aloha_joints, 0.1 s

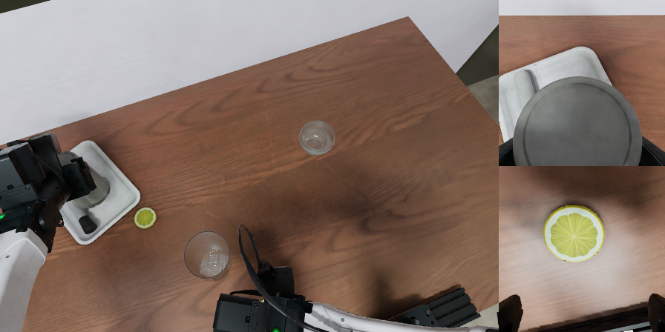R joints 60 85 49 -54 -1 78, 114 -51 67, -2 0 -100, -32 -95 1, 82. L joints -2 113 84 -17 0 -1, 533 242 142, 69 -1 -72, -1 -100 0, 66. Camera 155 -14 760, 38 -14 -91, -37 -93 0
[-0.027, 1.969, 1.462, -0.300, 0.008, -0.010, 0.72, 1.053, 1.491, 0.861, -0.945, -0.021, 1.364, 0.90]

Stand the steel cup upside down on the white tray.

[-0.027, 1.969, 1.461, -0.300, 0.008, -0.010, 0.65, 1.056, 1.507, 0.871, -0.924, 0.021, 1.376, 0.89]
